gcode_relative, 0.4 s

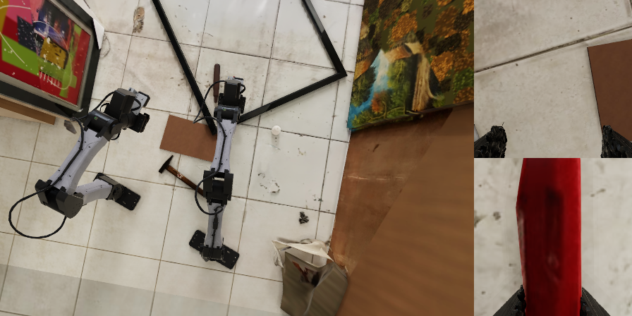R 561 6 35, 44 18 -88, 34 -94 -2, 27. L 308 248 157, 34 2 -94, 5 -100 -1, 58. Camera 259 -185 1302, 8 4 -100, 50 -87 0

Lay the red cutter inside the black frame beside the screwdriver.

T1 G91 G1 X-1.0 Y0.2 Z0.0 A-0.1 B0.2 C0.0 S0.0
T2 G91 G1 X0.0 Y0.0 Z0.7 A-0.2 B-0.1 C-0.1 S58.6
